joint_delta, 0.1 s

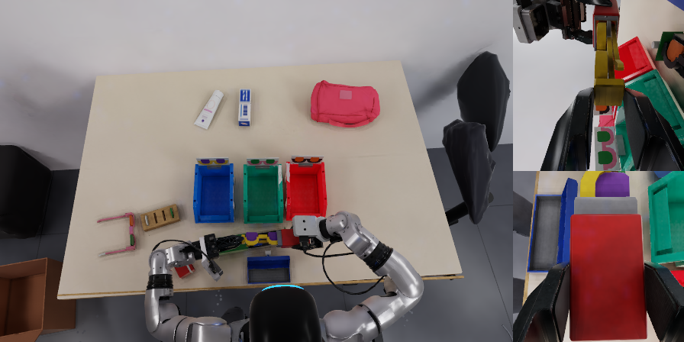R joints -64 -72 45 -19 44 37 62, 244 -63 117, -5 68 -73, 100 6 -1, 45. L joints -22 45 1 11 42 -78 -3, 235 84 125, 25 -97 -6, -1 6 -100, 21. Camera 33 38 1035, 41 0 -91, 0 -100 0

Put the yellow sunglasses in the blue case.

R509484499508494489507455 L495535493518528493553479
